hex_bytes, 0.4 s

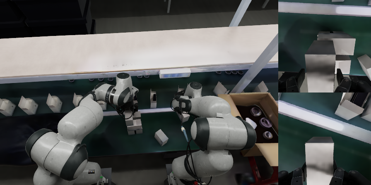R 324 1145 576, 0 100 0, 93 0 38, 49. L -90 1019 496, 2 98 -18, 99 0 11, 68. Camera 1272, -1 83 55, 100 2 0

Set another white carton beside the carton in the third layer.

86A5BF6BE7FC8018807427B57F164C80180B8093E4
